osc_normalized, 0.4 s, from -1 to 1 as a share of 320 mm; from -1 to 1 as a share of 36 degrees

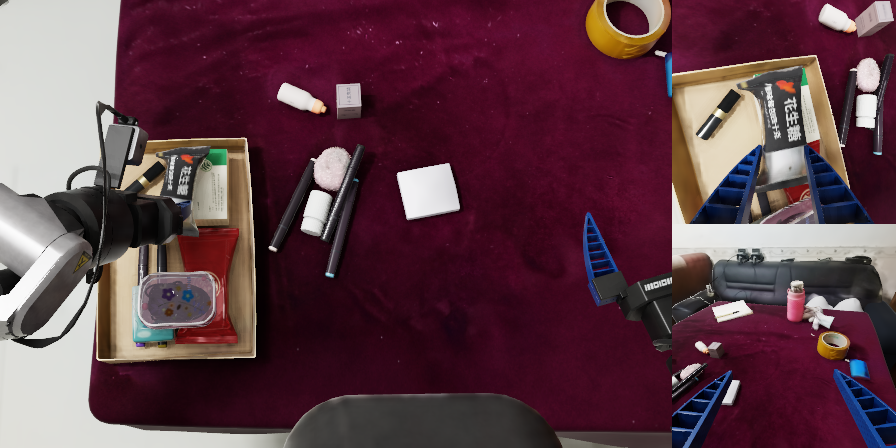R 343 -322 246, 94 24 -26, 25 -97 -1, 102. L 401 227 98, 35 -34 -87, -18 -94 29, 40. Camera 127 18 1151, 23 -1 -97, -2 -100 0

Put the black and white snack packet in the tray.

[0.000, 0.000, 0.000, 0.000, 0.000, 0.000, -1.00, 0.000, 0.107, -0.024, 0.035, -0.030, 0.060, 0.33]
